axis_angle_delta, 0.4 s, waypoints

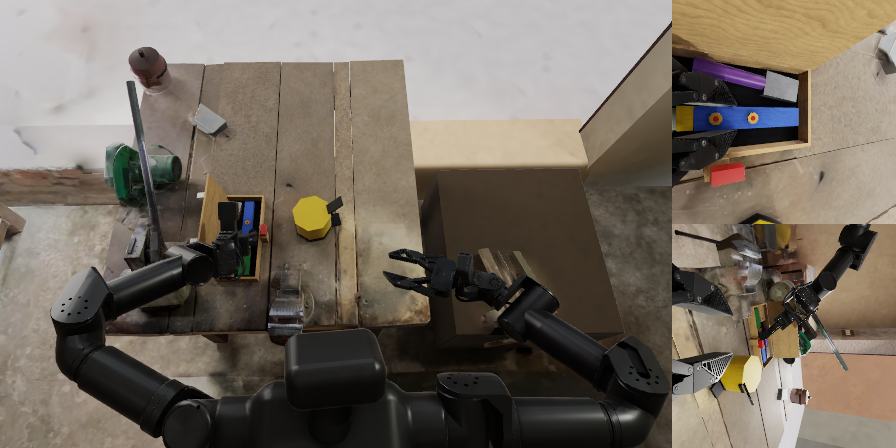R 360 -150 232, 33 91 -24, 94 -34 0, 45. L 521 259 63, 58 -2 -82, -2 -100 1, 28. Camera 17 -13 1265, 41 0 -91, -1 -100 0

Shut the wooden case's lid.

right position: 0.0 0.0 0.1; gripper: 4.6
left position: 0.0 0.2 0.4; rotation: 0.90 -0.26 0.35 0.5; gripper: 4.3
